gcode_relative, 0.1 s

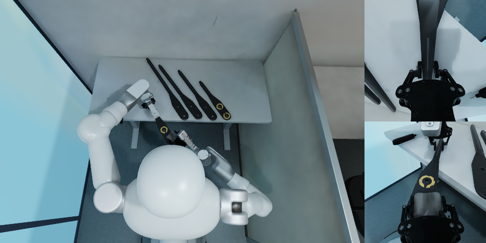R 374 35 23, 57 72 -40, 78 -63 0, 58. L 575 196 18, 13 -3 -99, -58 81 -10, 24. Camera -4 -19 1202, 38 0 -93, 5 -100 2

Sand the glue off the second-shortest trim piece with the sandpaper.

T1 G91 G1 X1.2 Y10.0 Z0.0 A0.0 B0.0 C0.0 S39.9
T2 G91 G1 X0.0 Y0.0 Z0.0 A0.0 B0.0 C0.0 S10.8
